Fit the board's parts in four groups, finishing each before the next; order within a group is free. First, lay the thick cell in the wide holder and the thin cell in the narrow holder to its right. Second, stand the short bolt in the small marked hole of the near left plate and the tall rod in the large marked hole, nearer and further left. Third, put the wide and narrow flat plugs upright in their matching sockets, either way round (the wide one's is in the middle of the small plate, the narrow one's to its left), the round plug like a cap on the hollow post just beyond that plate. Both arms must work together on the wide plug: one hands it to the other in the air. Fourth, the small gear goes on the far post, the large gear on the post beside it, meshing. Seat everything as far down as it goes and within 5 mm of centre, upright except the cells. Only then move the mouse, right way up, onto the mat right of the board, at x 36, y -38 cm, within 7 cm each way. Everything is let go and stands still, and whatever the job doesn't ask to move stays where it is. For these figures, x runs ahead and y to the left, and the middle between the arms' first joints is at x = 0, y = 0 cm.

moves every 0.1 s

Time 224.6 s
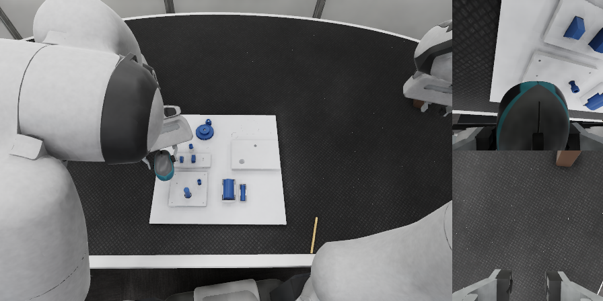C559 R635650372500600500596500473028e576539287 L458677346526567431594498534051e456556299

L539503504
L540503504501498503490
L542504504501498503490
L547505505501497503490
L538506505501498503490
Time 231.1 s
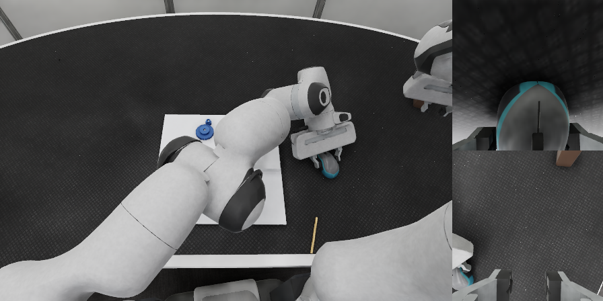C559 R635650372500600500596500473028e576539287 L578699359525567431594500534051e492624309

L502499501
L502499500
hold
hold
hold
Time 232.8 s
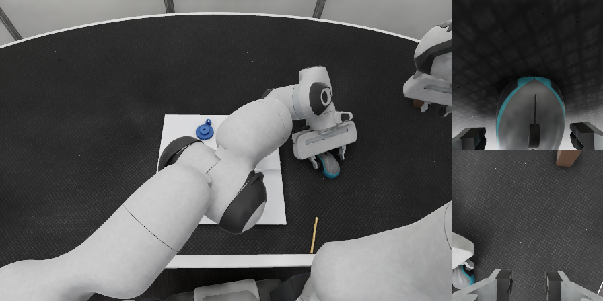C559 R635650372500600500596500473028e576539287 L579698359525568432594500535069e493624309

L497479504
L496464508
L494452510
L493449509
L491451507497501502500
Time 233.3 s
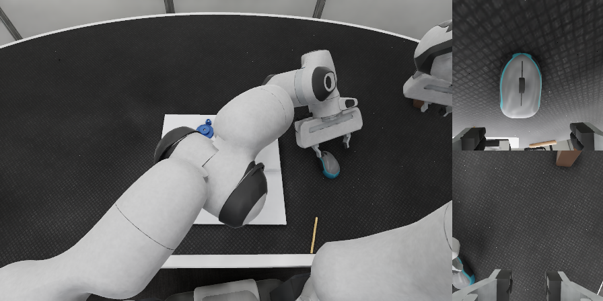C559 R635650372500600500596500473028e576539287 L580685363527570433594497535069e492617310

L491468502497501502500
L492484499497501502500
L494496497497501502500
L494501495497501503500
L495501495497501502500
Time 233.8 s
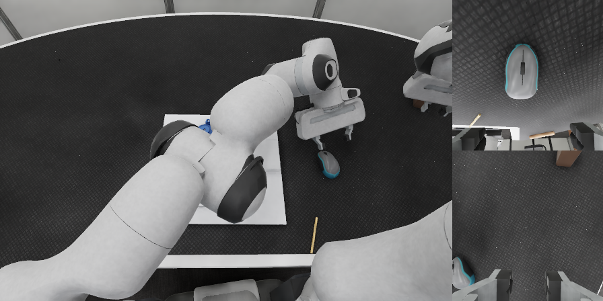C559 R635650372500600500596500473028e576539287 L579679364527569433594498535069e491613310

L495500496497501502500
L496500497498500502500
L497499499
hold
hold
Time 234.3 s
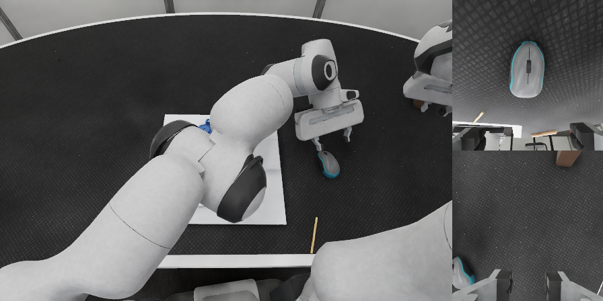C559 R635650372500600500596500473028e576539287 L578679363525568431594500535069e491613310

hold
hold
hold
hold
hold
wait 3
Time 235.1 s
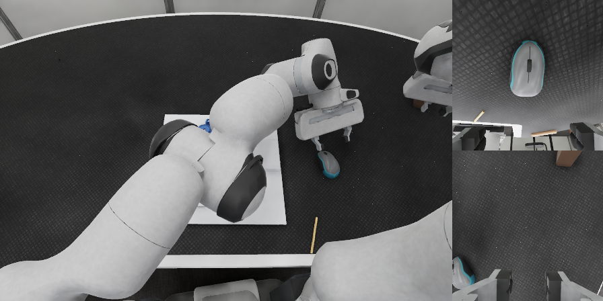C559 R635650372500600500596500473028e576539287 L577679363525568431594500535069e491613310

hold
hold
hold
hold
hold
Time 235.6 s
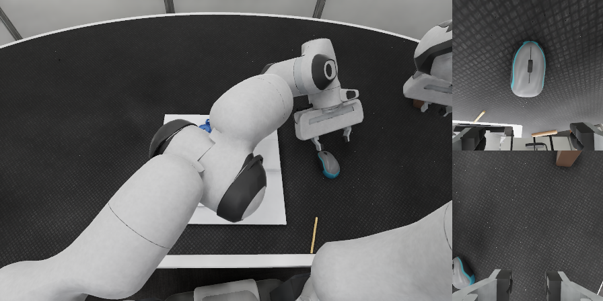C559 R635650372500600500596500473028e576539287 L577679363525568431594500535069e491613310

done
